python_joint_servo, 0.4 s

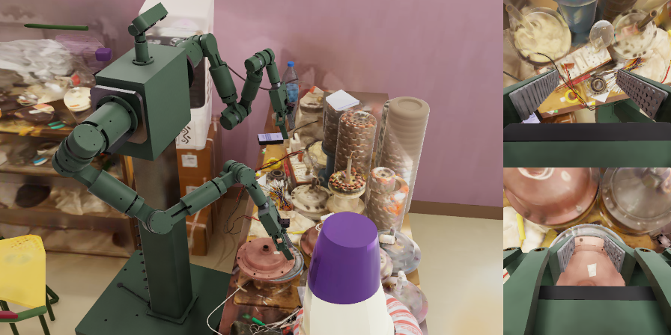R joints 139 -101 35 65 19 -82 -143, 559 -117 87, 40 13 -91, 31 -95 0, 49. L joints -109 -87 109 -139 -7 139 -24, 394 424 216, 30 -3 -95, -1 -100 3, 85. Camera 910 -1475 1389, -28 78 -56, 94 34 0
right.servo_j([2.425, -1.761, 0.613, 1.135, 0.326, -1.438, -2.492])
right.gripper.move(0.049)
left.servo_j([-1.897, -1.526, 1.900, -2.434, -0.118, 2.430, -0.419])
left.gripper.move(0.085)

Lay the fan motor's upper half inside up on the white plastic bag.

right.servo_j([2.389, -1.741, 0.613, 1.210, 0.309, -1.478, -2.478])
right.gripper.move(0.051)
